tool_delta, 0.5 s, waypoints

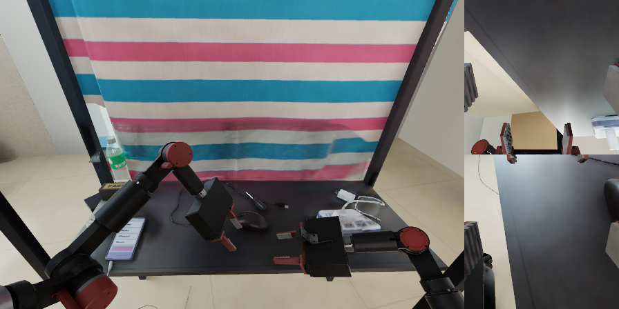R 129 526 373, -88 42 23, 26 1 97, 70. L 5 525 412, 54 83 -15, 26 0 97, 70. Base. Camera 591, 0 53 85, 100 0 0

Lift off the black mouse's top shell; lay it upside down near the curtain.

R500500500 L500500500 B524506494
